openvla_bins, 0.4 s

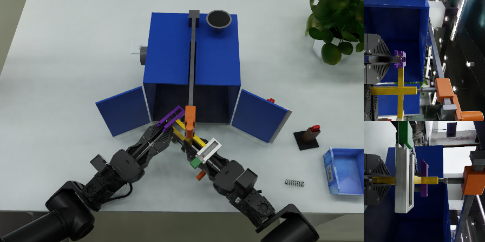R 21 62 837, -70 -60 39, 72 -62 31, 12. L -40 20 818, 71 -69 16, 70 64 -32, 11. Camera 871, -1 -46 -89

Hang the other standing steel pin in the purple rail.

128 128 128 128 128 128 0 133 123 131 128 128 128 0
